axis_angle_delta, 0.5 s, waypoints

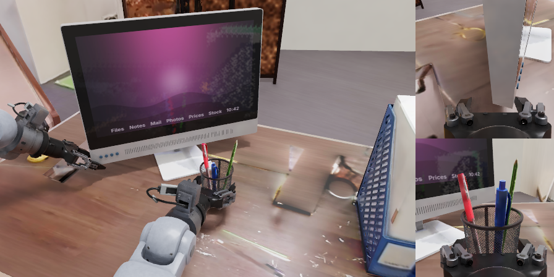R 602 -186 66, 94 23 -25, 24 -97 0, 81. L 476 163 45, 71 -18 -68, -23 -97 2, 72. Camera 53 -554 637, 67 50 -55, 59 -80 0

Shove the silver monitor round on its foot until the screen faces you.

right position: 0.0 0.1 0.0; rotation: -0.35 0.40 0.85 0.1; gripper: 7.6
left position: 3.4 5.5 0.4; rotation: 0.52 -0.48 0.71 1.9; gripper: 7.0
